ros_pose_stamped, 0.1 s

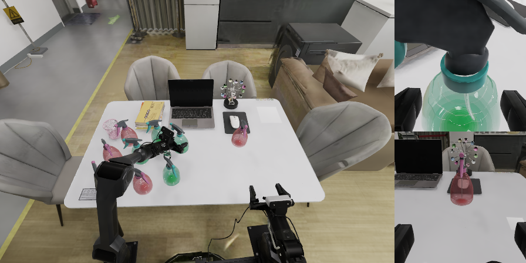R 178 -282 172, 99 3 -14, 3 -100 2, 89. L 503 67 88, 65 -59 -48, -68 -74 -1, 72. Camera -115 0 864, 66 -3 -75, -5 -100 0
right_pose: {position: {x: 0.1776, y: -0.2824, z: 0.1716}, orientation: {x: -0.753, y: -0.017, z: -0.657, w: 0.003}}
right_gripper: {position: 0.0894}
left_pose: {position: {x: 0.5030, y: 0.0669, z: 0.0875}, orientation: {x: 0.802, y: -0.314, z: 0.474, w: 0.183}}
left_gripper: {position: 0.0716}

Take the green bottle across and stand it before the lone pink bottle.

right_pose: {position: {x: 0.1856, y: -0.2775, z: 0.1816}, orientation: {x: -0.751, y: -0.034, z: -0.659, w: 0.006}}
left_pose: {position: {x: 0.4954, y: 0.0620, z: 0.1180}, orientation: {x: 0.799, y: -0.321, z: 0.473, w: 0.186}}
left_gripper: {position: 0.0478}
